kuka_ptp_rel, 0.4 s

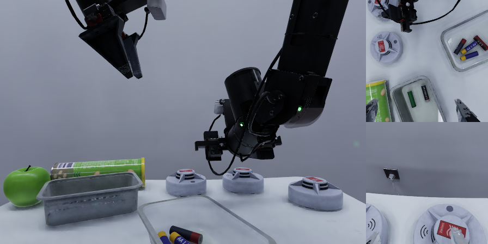R joints 28 122 52 46 19 8, 479 -118 86, 90 10 -43, 11 -99 0, 63. L joints -28 103 97 -63 17 60, 346 67 256, 13 -43 -89, -99 -1 -14, 68. Camera -46 -30 183, 100 3 -4, 3 -100 -2

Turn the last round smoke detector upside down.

R: PTP_REL {A1 3.53, A2 4.33, A3 4.64, A4 0.23, A5 -9.47, A6 -4.93}
R: GRIP(63.9)
L: GRIP(68.9)
